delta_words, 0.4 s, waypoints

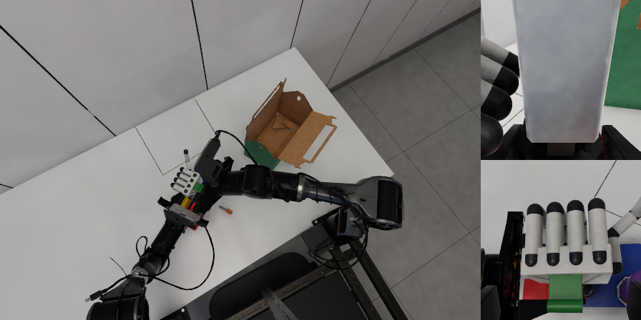R -108 765 182, -64 76 15, 42 18 89, 77. L -138 883 187, 44 20 88, 90 -1 -45, 44. Camera 1038, 0 95 31, 100 0 0

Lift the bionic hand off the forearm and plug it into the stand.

R left 8 down 1 away 2 tipaway 4 cw 1 tipright 10 open 7 L down 18 near 7 tipnear 4 tipleft 1 close 44
